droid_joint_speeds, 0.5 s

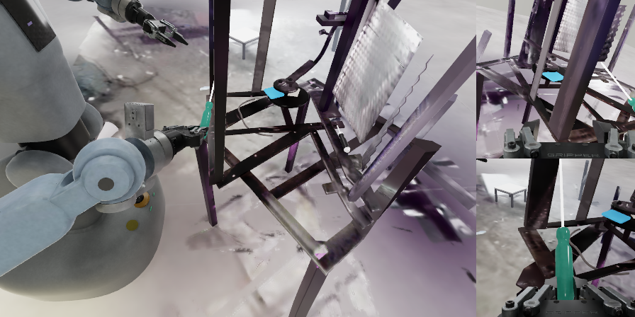R joints -62 49 21 122 16 -29 -47, 403 -41 618, 39 81 -45, 92 -38 11, 19. L joints 137 -46 -88 -134 -72 13 28, 330 281 698, 77 -53 -35, -46 -85 27, 65. Camera 461 -521 1026, 5 67 -74, 100 -7 0

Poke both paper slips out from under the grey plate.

[-0.09, 0.04, 0.03, -0.02, 0.17, 0.04, 0.10, 1.00, -0.07, 0.07, 0.21, -0.03, -0.01, -0.11, -0.09, 0.44]
